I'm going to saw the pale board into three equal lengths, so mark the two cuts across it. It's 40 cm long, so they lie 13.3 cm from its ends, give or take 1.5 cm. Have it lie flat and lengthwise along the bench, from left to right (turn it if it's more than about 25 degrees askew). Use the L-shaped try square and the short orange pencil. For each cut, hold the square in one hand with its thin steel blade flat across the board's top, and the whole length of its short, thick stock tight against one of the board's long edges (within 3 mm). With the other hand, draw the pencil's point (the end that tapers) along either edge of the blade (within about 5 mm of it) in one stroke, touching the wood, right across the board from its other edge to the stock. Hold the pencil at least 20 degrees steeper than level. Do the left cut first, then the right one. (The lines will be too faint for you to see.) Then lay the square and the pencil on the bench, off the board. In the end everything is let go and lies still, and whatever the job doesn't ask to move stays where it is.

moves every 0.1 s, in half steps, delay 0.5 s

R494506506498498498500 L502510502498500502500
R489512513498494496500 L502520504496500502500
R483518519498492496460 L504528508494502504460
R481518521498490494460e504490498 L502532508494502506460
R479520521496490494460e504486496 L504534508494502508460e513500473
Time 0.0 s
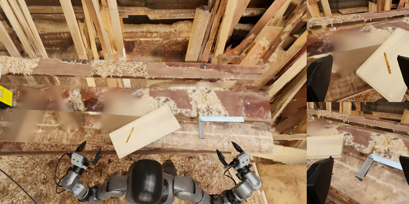C571 R584723274455526586589504545080e572729209 L429726276537526589593494463080e427745216

R477516519498488496460 L504534508494502508460e513498473
R477514521500488496467 L510530510494504506466
R483510517500492496485 L506518508498502504484
R483512517498492494500 L504522506496502504500
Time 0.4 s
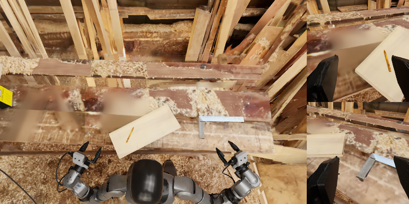C571 R582725276453528584588504548056e572729210 L429729277538528588592493462056e429746215

R483514519498492494500e506488504 L504526506494502506500
R479516521498490494500e506488506 L502532508494502506500
R477514521498488496500 L502532508494502506500
R479516521498490496500 L502532508494502506500
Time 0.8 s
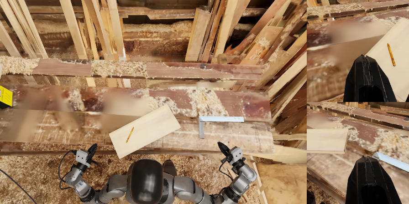C571 R579729279449532580585503553000e573728210 L430735278537533587592495462000e431746211

R479516521498490494500 L502534508494500506500
R481518521498490494500 L502534508494500506500
R485512517500492494500 L502526506494500506500e503494488
R485512517498492494500 L502526506494502506500e501492488
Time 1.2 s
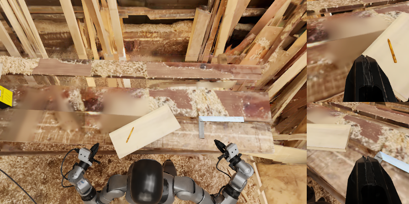C571 R576732282447535577582501557000e574727211 L431740279539537585592495461000e433747211

R485514519498492494500 L504526506496502506500
R481516523498490494500 L506526508498504506500
R481518523498490494500 L502530508496502506500
R483518521498490494500 L502532508494502506500
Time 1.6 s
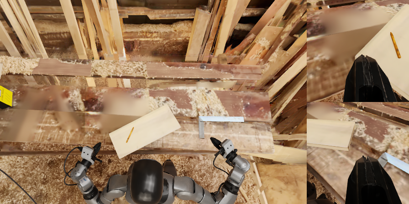C571 R572735286443538573579501562000e575727214 L431746280538541583592495460000e434748210

R483518521498492494500 L502532508494502506500
R483516521498492494500 L504532506494502506500
R485512519498492494500e507490516 L502524504496500506500
R485512519498492494500 L502522504496500506500
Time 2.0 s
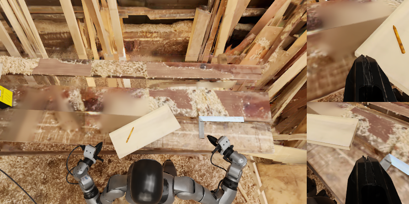C571 R569738289440541569575500566000e576727217 L432751281538544581591496459000e435747208

R483512521500492496500 L500520506498500506500
R481512523500490498500 L500520506498500506500
R481516523498490494500 L500520506498502506500
R483518521498490494500 L502520506498502506500
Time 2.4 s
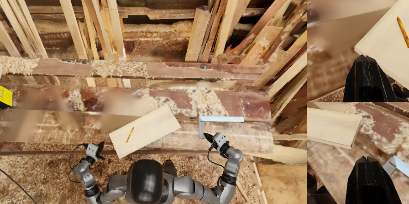C571 R566742292438545564572499570000e577727220 L433757283538548579591496458000e435748208

R481518521498490494500 L502520506498502504500
R483516523498492494500 L502518506498502504500
R487512519498494494500 L500514504e496494498
R487512519500494494500 L500508504500500504500
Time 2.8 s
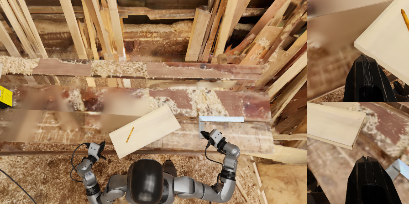C571 R563745295436548560568499574000e577726224 L433762283537551577591497459000e436748208

R485512521500492494500 L502502504
R483514523500490494500 L504500506502502502500
R483516521498490494500 L504500504
R483518521498490494500 L502502504500502504500
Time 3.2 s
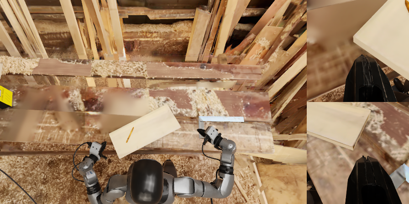C571 R559749299434551555563499577000e578727228 L434766284537554576591497458000e436748209

R481518521498490494500 L500500504
R481518523498490494500 L500502504
R485512517498492496500
R485512517498492496500 L498496504
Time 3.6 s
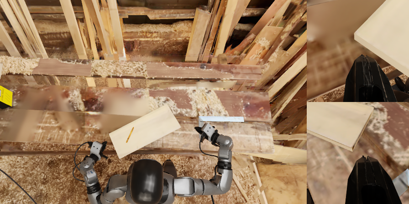C571 R557752302433554551559498580000e578727233 L434768284536555575591497458000e436748208

R483512519500492496500 L498494502
R481514525500490494500 L498494502
R481516523498490494500 L500494502
R481516523498490494500 L500494502
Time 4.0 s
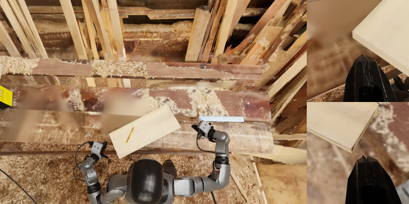C571 R553755305432557546555499584000e577729238 L434770284537556574591497458000e436748209

R481514521498490494500 L500494502
R483512521500490494500 L500494502
R485510519500492496500 L498496502
R485508519500492496500
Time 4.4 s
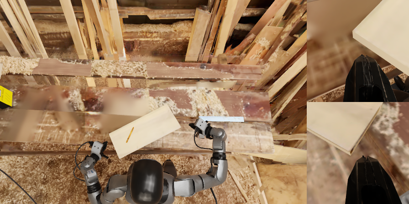C571 R551759308431560541551499586000e575730243 L434770284537556574591497458000e436748209

R485506519502492496500
R487504519502492496500
R487502517502492498500
R487500517502494498500
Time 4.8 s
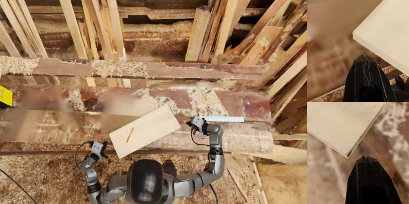C571 R548762311431563536546500589000e573731248 L434769285536556575590498457000e436748209

R487498515502494498500
R489496515502494498500
R489496515504494498500
R489496515504494498500
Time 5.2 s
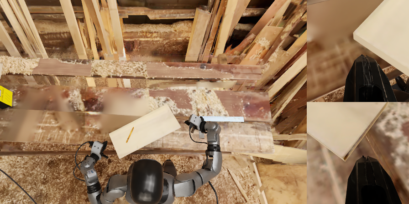C571 R546765313431565532543501590000e571732251 L434769285536556575591498458000e436748209

R489494515504494498500
R487492515504494498500
R489494515e497486516
R489492513e499486514
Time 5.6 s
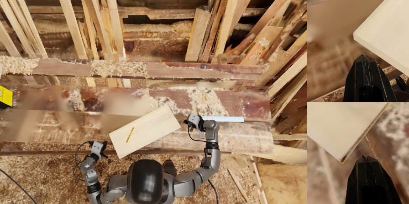C571 R545767314431566530541501591000e570732254 L434769285536556575591499457000e435748209

R489492513502496500500
R489490515
R489490517
R487494515504494500500
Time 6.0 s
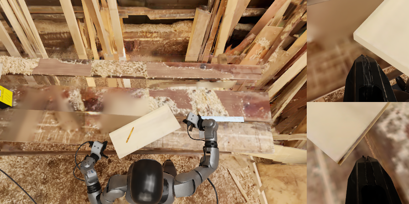C571 R544768315432567528539501592000e568732256 L434769285536556575590499457000e435748209

R487492515504494500500
R489492515504494498500
R491490512504496498500
R490488510504496500500
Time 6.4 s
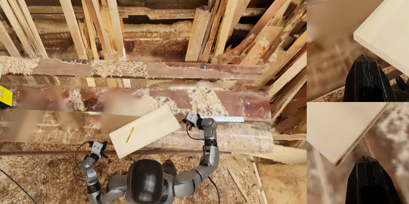C571 R543769316432568527539502592000e568731257 L434769285536556575590499457000e435748209

R490486510
R490486510504496500500
R490486510506496500500
R490486510506496500500
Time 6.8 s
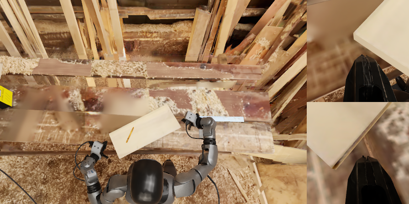C571 R542771317432568526537502593000e567731259 L434769285536556575590499457000e435748209

R492488506
R496492504
R498496502
hold
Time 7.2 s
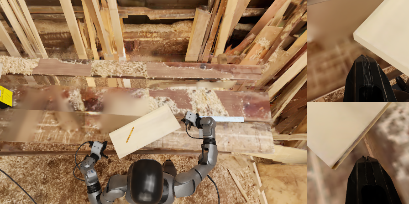C571 R542771317432569525537502593000e567731259 L434769285536556575590499457000e435748209

hold
hold
hold
R500502500 L502502500
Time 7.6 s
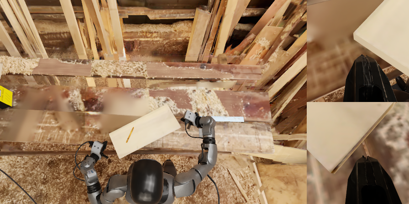C571 R541769318431568526535500594000e566731260 L434769285536556575590499457000e435748209

R498504500 L504506502
R494510498 L506512504
R490516494 L510516506
R486520493 L512518505
R482520491 L516520507
R484514491 L516514507
R484510491 L516510507
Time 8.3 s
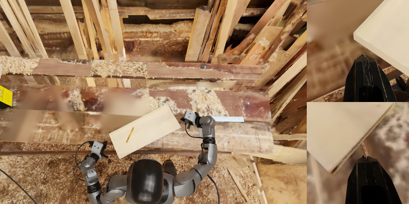C571 R541769318431568526535500594000e566731260 L434769285536556575590499457000e436748209

R485506489 L514506507500502500500
R489504488500502502500 L514504509
R495500486500506502500 L509504514500506500500
R497500482500508502500 L505502518500510500500
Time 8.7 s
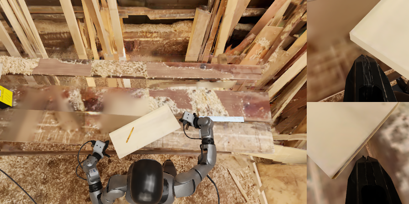C571 R539772317431568526535500594000e566733259 L436772286536556575591499457000e436749209

R499500474498510502500 L503502524500514500500
R499498472498512504500 L503502528500518498500
R497496478498508504500 L505502520500514498500
R495496478498510506500 L507502520500514498500
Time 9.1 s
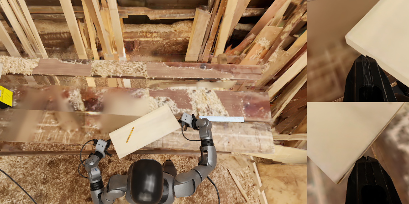C571 R537773316433568528537498593000e567734257 L438773288536556575590499457000e436750211

R495496474500512506500 L509500524500516498500
R495496472500510504500 L509500526500518498500
R493496472498510504500 L511500526500520496500
R491496470498512506500 L511500528502520496500
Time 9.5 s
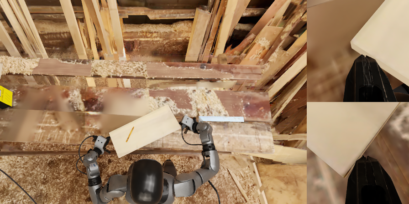C571 R539773313436569533544498590000e570734251 L437773292540557572587501452000e433750216

R491496470498512506500 L513500527502520496500
R489494470498510506500 L515500527500520498500
R489494470500510506500 L515500527500520498500
R489494470500510506500 L515500525500520496500
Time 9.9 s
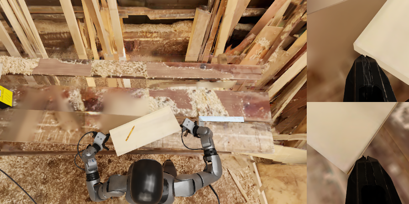C571 R540773309439569539551498586000e573734245 L436773297545557569584501445000e430750221

R487494479500506506500 L515502515500516496500
R485494481498504506500 L517500513500516496500
R485496479498504506500 L517498517500516498500
R485496477498504506500 L519498519502516496500
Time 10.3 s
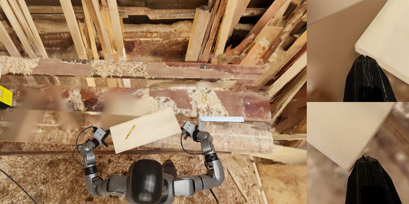C571 R542774305443569544560498580000e574733240 L436773302550557565579501438000e428749228

R485496477498504506500 L519498517502516496500
R485496479498502506500 L519498511502514496500
R483496479498502506500 L519496511500514496500
R483496481498502506500 L519496511500514496500
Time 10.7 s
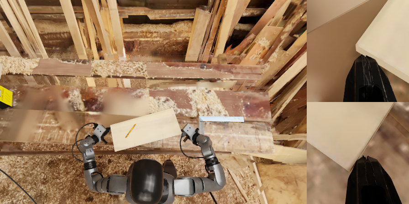C571 R542773302446569548565497576000e575733236 L436774306555557561574500433000e427748233

R483496481498502506500 L519496511502514496500
R483498481498500508500 L519496511502514498500
R483498483500500508500 L518494509502512498500
R483498483498500508500 L518494509502512496500
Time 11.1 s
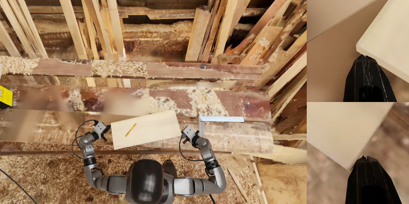C571 R542773300449569551569497572000e575733232 L437774309558557558571500430000e426747237

R483498483498500506500 L516494509502512496500
R483498485498498506500 L516494507502510496500
R481498485498500506500 L516494507502510498500
R481498483498500508500 L518494509502512498500
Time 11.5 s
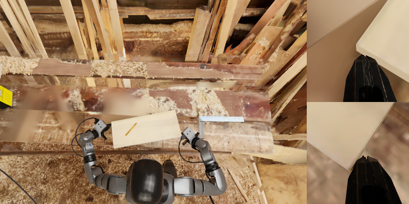C571 R542773298451569553572497570000e575733230 L437774311560557556568500427000e426746241

R483500481498500508500 L519494511502512496500
R481498481498500508500 L518494509502512496500
R481498483498500506500 L518494509502512496500
R481500485496498506500 L518494507502510498500
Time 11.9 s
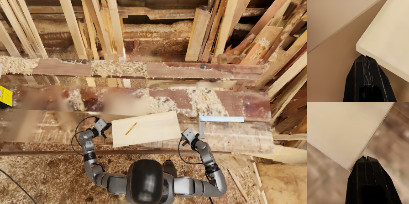C571 R542773297453569555573496568000e575733229 L437774312562557554566500425000e426746243

R481500485496498508500 L518494507502510498500
R481500483496498508500 L518492507502510496500
R481500483498498508500 L518492505502510496500
R483500485498496508500 L518492503504508496500
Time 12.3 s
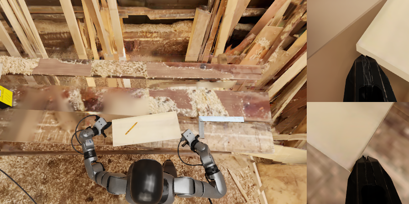C571 R542773296454569556575496566000e575733227 L438774314563557552564499423000e427745245

R483500487498496508500 L518492501504508496500
R483500489496494506500 L518492501504508496500
R483500489496494506500 L518492501502508496500
R483500489496494506500 L516492501502508496500
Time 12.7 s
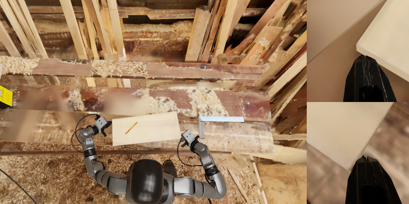C571 R542773295455569557576496564000e575734226 L438774315564558551563499422000e427745247

R483500489498496506500 L516494501502506496500
R483500489498496506500 L514494501502506496500
R484500491498496506500 L514494501502506496500
R484500491498496506500 L514494499502506496500
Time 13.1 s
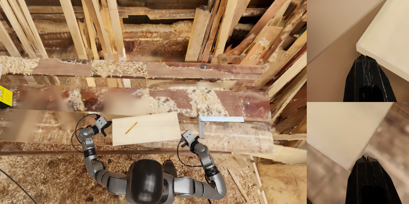C571 R542773295455569557577496564000e575734226 L438774315564558551562500422000e427745247

R484500493498496506500 L514494499502506496500
R484500493498496506500 L514492499502506496500
R484500493498494506500 L514494499502506496500
R484500493498494506500 L514494499502506496500
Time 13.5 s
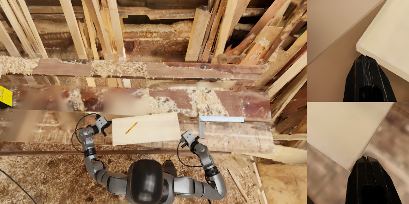C571 R542773295455569557577496564000e575734226 L438774315564558551562500422000e427745248

R484500493496496506500 L514494499502506496500
R484500493498496506500 L514494499502506496500
R484500493498496506500 L514494499502506496500
R484500493498494506500 L514494499502506496500
R484500491498494506500 L514494499502506496500
R488500493498494506500 L512492499502506496500
R490500492498496506500 L510492500502506496500
R498496494498496506500 L502490498502506496500
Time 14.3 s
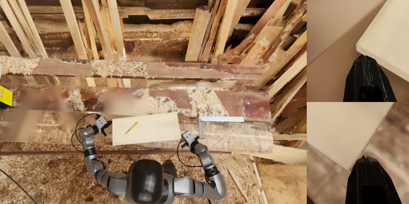C571 R542773295455569557577497564000e575734226 L438774315564557550562500421000e427745248

R506494494498496504500 L496488498502506498500
R512484497 L494480498
R520476503 L490472500
R522476507502504498500 L488470503
R530482511502512496540 L498468504504494498528
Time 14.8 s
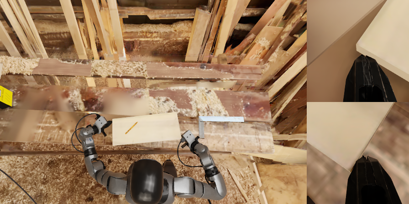C571 R542773295454568557577498564000e575733225 L438774315565557550561499421000e427744248

R532486511502516496540 L508470504504494498528e485488483
R534486510502518496535 L518470501504494498518e485490479
R535486512504518496515 L524474501
R526492509502514494505 L514480503504494498500
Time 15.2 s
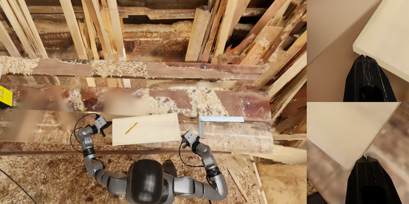C571 R542770294449567555574501567000e576732225 L438772314568557547558498418000e426744248

R526496509502514494500 L512484503504494500500
R528500509502516496500 L514486501504492500500
R531500513504518496500 L522486501504492500500
R533502513502518496500 L524486501504492498500
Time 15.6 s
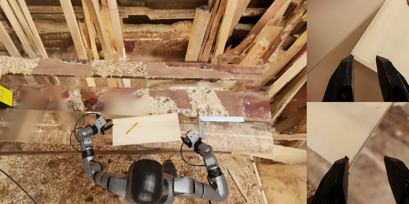C571 R545766295452566558577501563044e576731224 L441768313568555548559498419027e425742246

R532502511502518496500 L524486503504494498500
R535500512502518496500 L522486503504492498500
R532500511502518496500 L520488501502492500500
R534502510502518494500 L522490501502492500500
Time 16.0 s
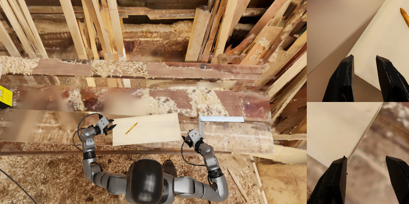C571 R547765296455564562581499559046e576731224 L445767312568555549559499420027e425743244

R532500511502518494500 L522492501502492500500
R532500511502520496500 L524494501502494498500
R532500511502520496500 L524496499502494500500
R532500511504518496500 L526496499502494500500
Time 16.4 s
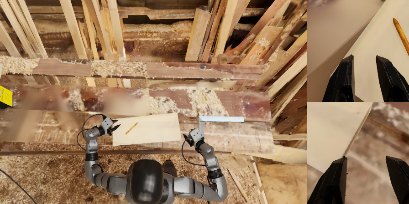C571 R549764298460563566585499553046e575732223 L451765312568553551560499420027e425745242

R532500511504518496500 L526496499502492500500
R533500513502518496500 L526496499502492500500
R530500511502516494500 L518498499502494500500
R532502509502518494500 L518500499
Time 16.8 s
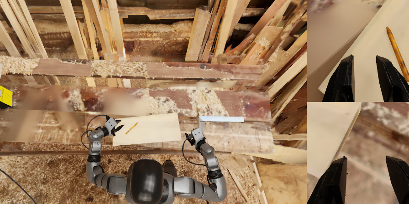C571 R552764299465562570589498546046e575734223 L456764311568552552562499421027e426746242

R536504510502520496500 L520502499500494500500
R539502512502522496500 L526502499500494500500
R539502512502522496500 L526502499502494500500
R538502510502522496500 L524502499502494500500
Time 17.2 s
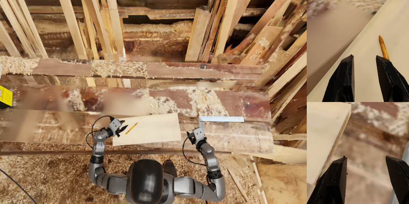C571 R554764301470560574592497540046e574735223 L462763310567550554563499422027e428748241

R534502507502520496500 L516500501502494500500
R534502509502520496500 L510504502500494502500
R536504508502520496500 L506504502
R536504510502520496500 L504502502
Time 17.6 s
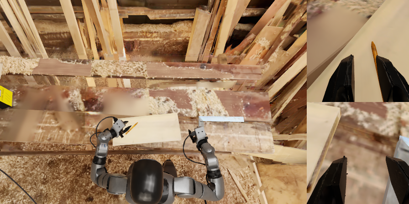C571 R557763303476559577595497532046e573737224 L467763310567549555564499423027e430750241

R536504508502520496500 L502502504
R534504509502520494500 L502502504502494500500
R534504507502518494500 L502502504
R530504505500516494500 L498502504
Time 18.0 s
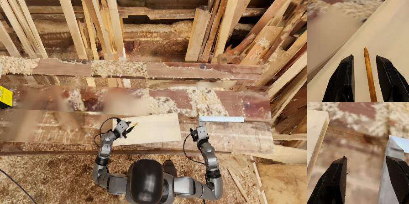C571 R561763305483557580597496523046e572738224 L471763309567549556565499424027e432752241

R530504503500514494500 L494502504
R528504503500514494500 L494504504
R528506503500514494500 L494504504
R528504505500514494500 L496502502
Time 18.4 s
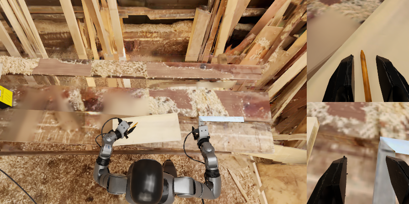C571 R563763307489555583599497515046e571740225 L473763309567548557565499424027e432752241

R528506503500514494500 L496502502
R526506501500514496500
R526508501500512496500
R526506503500512494500
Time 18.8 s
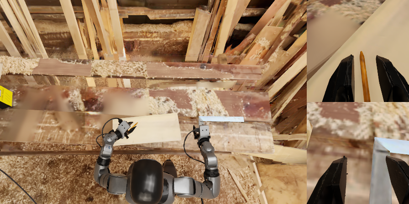C571 R565764308494554584599497510046e570741225 L473763309567547557566499424027e433753241

R526504503500512494500
R524504503500512494500
R526506503500512494500
R526506503500512494500
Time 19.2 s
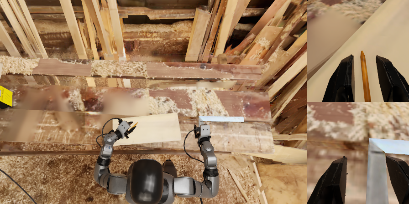C571 R567764309498553585600497505047e569743226 L473763309566548558566499425027e433753241

R522506501500510494500
R518504497498508494500
R516504497498506496500
R514504497498506496500
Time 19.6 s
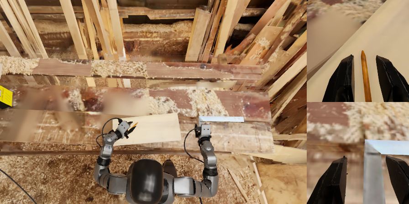C571 R569764310501552585600497501047e569743226 L473763309566548558566499425027e433753241

R514502497498506496500
R512502497498504496500
R510502498
R506500500
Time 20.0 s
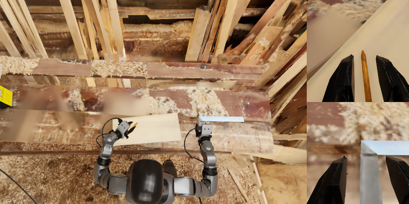C571 R570765310504552586600496498047e568744227 L473764309566548558566499425027e433753241

hold
hold
hold
R500504500 L500504498
